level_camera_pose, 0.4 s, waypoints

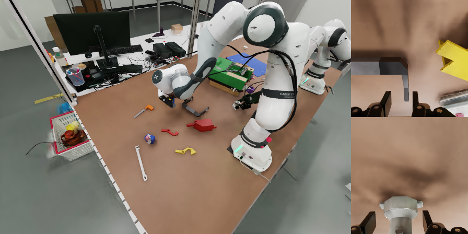R 502 726 813, -62 74 25, -38 -1 -93, 66. L 102 679 796, 46 76 46, -71 0 70, 32. Camera 752, 5 74 67, 100 -7 0
R625682453438574525462499407066 L526670449546576546429500570032

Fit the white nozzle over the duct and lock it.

R623683454438574525463501407066 L526669449546576546429500570032
